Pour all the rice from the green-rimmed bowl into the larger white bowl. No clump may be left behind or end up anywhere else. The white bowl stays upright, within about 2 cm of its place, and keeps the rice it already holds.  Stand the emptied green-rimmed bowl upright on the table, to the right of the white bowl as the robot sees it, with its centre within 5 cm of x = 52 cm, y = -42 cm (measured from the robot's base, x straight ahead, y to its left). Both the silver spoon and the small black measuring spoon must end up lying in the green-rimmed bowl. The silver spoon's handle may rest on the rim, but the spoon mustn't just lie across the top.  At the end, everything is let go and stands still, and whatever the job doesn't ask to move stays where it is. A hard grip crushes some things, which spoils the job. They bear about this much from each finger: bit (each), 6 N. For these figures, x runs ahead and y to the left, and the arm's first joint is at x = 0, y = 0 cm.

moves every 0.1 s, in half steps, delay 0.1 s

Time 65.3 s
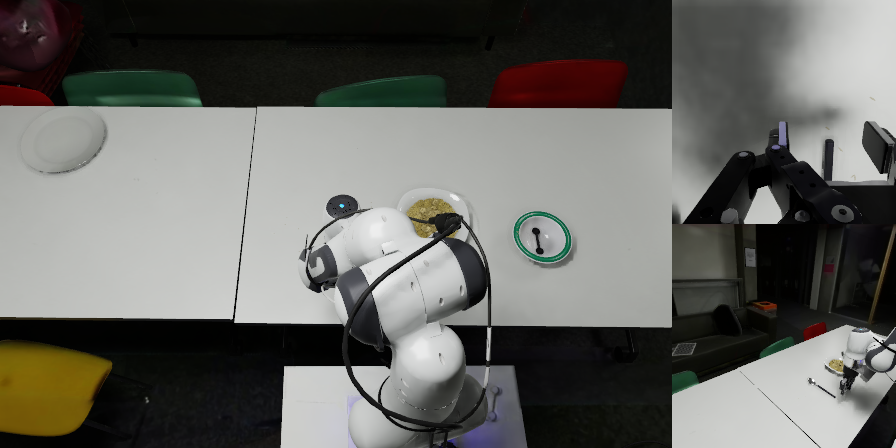C563 R510827382500600500400500498060e534673313

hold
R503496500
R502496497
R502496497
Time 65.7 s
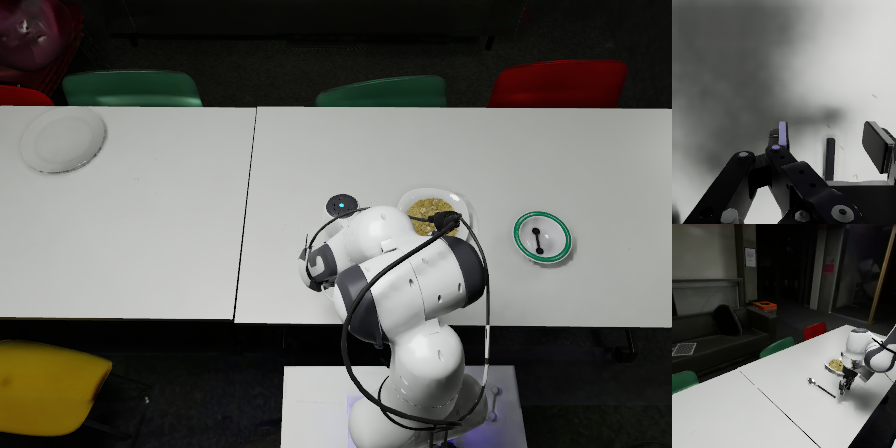C563 R510827383500600500400500499060e534674314

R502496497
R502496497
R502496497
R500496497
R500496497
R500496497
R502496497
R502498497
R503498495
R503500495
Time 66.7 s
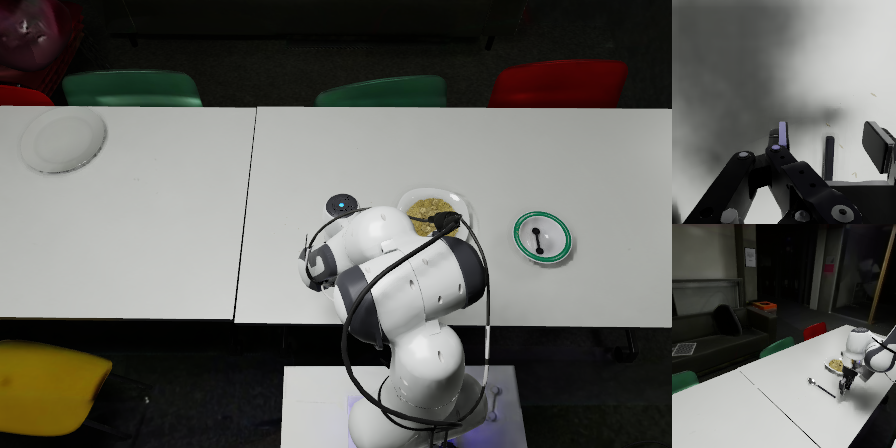C563 R510827383500600500400500499060e534674314

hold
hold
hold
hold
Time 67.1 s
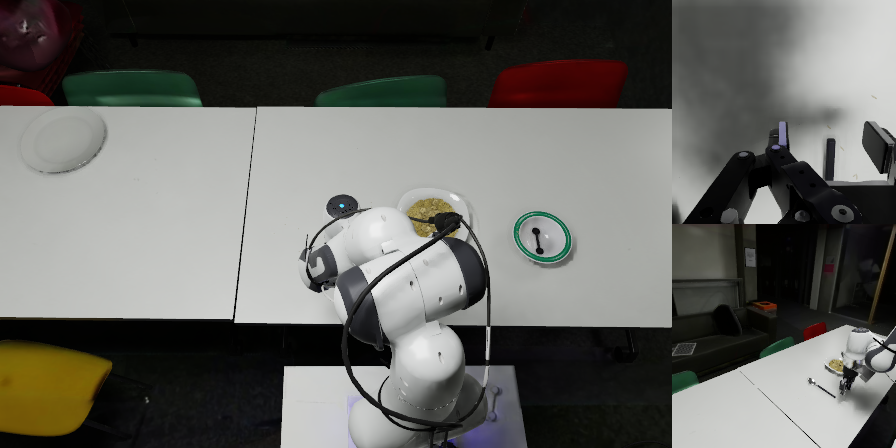C563 R510827382500600500400500499060e534673313

hold
R496500512
R493502524
R487504550500502500500
R481508572
R478530583
R477554584496504499500
